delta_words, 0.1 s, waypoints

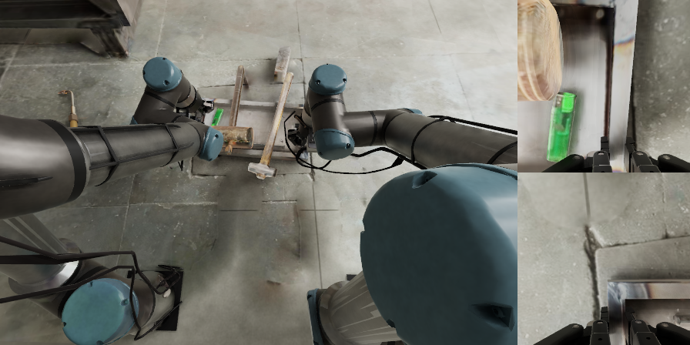R 141 728 379, 0 100 0, -100 0 8, 18. L -213 721 519, 4 94 35, -100 1 8, 18. Camera 754, -1 93 37, 100 2 0

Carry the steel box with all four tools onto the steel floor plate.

R down 3 near 1 tipaway 0 close 18 L left 2 down 7 near 3 tipnear 1 close 18
